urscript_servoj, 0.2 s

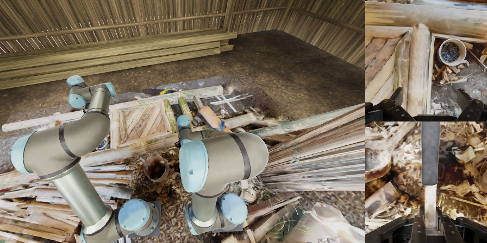R joints 98 -80 129 -140 -91 -5, 407 -22 127, 0 0 -100, -25 97 0, 19. L joints 109 -61 74 -103 -91 3, 605 564 280, -1 -1 -100, -28 96 0, 87. Camera -83 -4 1030, 63 -1 -77, -5 -100 -2
servoj([1.7177, -1.3899, 2.2511, -2.4430, -1.5806, -0.0938]) # right
rq_move(199) # right
servoj([1.9008, -1.0577, 1.2946, -1.8042, -1.5802, 0.0603]) # left
rq_move(1) # left

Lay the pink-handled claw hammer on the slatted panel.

servoj([1.7458, -1.3081, 2.1117, -2.3913, -1.5868, 0.0050]) # right
rq_move(253) # right
rq_move(0) # left
